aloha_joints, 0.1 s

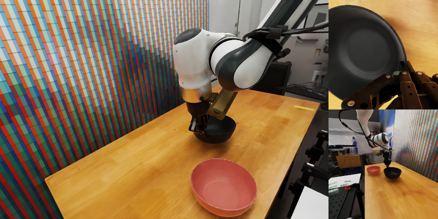R joints 18 28 15 -116 -30 134 40, 503 265 91, 3 -25 -97, -24 94 -25, 5. Camera 177 685 454, 71 -55 -44, -64 -76 -8
[0.306, 0.495, 0.262, -2.021, -0.517, 2.334, 0.692, 0.05]

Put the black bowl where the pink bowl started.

[0.295, 0.463, 0.220, -2.152, -0.591, 2.466, 0.719, 0.00]
